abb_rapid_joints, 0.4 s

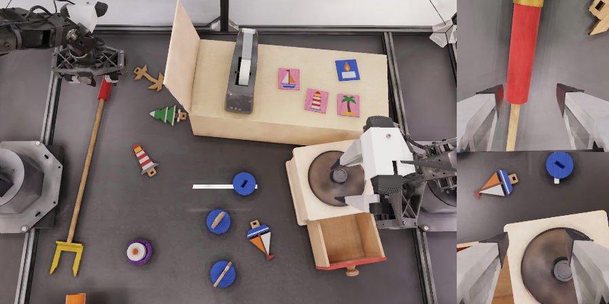R joints 16 -36 40 -12 54 20, -40 -191 252, 0 57 -82, 100 1 1, 44. L joints 53 0 40 3 48 -40, 245 287 57, 4 -1 -100, 3 -100 1, 43. Camera -161 4 795, 30 -1 -95, 0 -100 1
T_ROB_R: MoveAbsJ [15.7,-36.4,39.9,-12.2,54.1,19.9], vmax, fine, tool0;
T_ROB_R: g_MoveTo 44.4;
T_ROB_L: MoveAbsJ [53.0,0.2,39.7,2.6,48.1,-40.2], vmax, fine, tool0;
T_ROB_L: g_MoveTo 43.1;

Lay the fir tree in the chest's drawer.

T_ROB_R: g_MoveTo 44.2;
T_ROB_L: MoveAbsJ [46.1,0.8,35.9,-5.4,50.3,-70.6], vmax, fine, tool0;
T_ROB_L: g_MoveTo 44.4;
